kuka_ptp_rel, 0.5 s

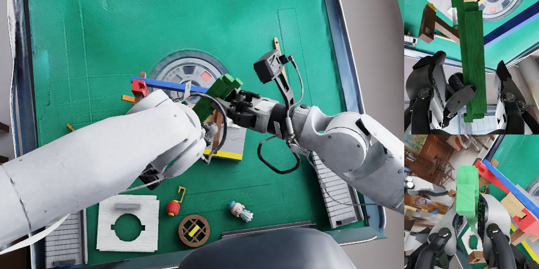R joints -56 -41 55 -123 8 17 32, 421 -22 333, 48 83 -27, 50 -51 -69, 17. L joints -53 -67 33 -111 145 -15 50, 386 31 339, 25 -16 -95, 81 57 12, 52. Camera 216 33 1147, 17 -2 -98, -13 -99 0

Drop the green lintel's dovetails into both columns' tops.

R: GRIP(0.0)
L: PTP_REL {A1 -0.18, A2 -0.22, A3 -0.76, A4 2.60, A5 -4.41, A6 -1.53, A7 3.27}
L: GRIP(52.3)
